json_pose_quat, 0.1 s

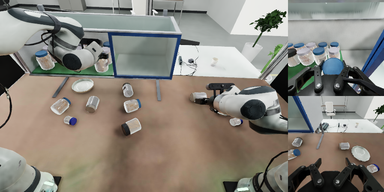R 405 -329 260, 75 -1 -66, 2 -100 4, 88. L 657 316 386, 92 -2 -39, -3 -100 -1, 69. Camera -144 34 822, 71 -1 -71, 2 -100 3
{"right": {"position": [0.405, -0.329, 0.260], "rotation": [0.012, 0.912, 0.019, 0.410], "gripper": 0.088}, "left": {"position": [0.657, 0.316, 0.386], "rotation": [0.005, 0.834, -0.014, 0.551], "gripper": 0.069}}

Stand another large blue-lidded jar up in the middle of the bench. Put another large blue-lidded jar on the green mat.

{"left": {"position": [0.676, 0.316, 0.392], "rotation": [0.018, 0.829, -0.026, 0.558], "gripper": 0.056}}
